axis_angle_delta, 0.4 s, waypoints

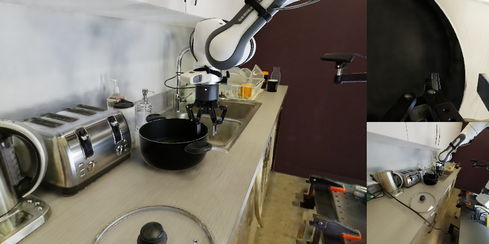R 546 -53 110, -1 0 -100, -99 -15 1, 44. Camera 327 646 396, 38 -87 -33, -92 -40 0

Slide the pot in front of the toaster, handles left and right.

position: -0.6 0.1 -2.8; rotation: 0.28 -0.68 0.68 0.8; gripper: 4.4
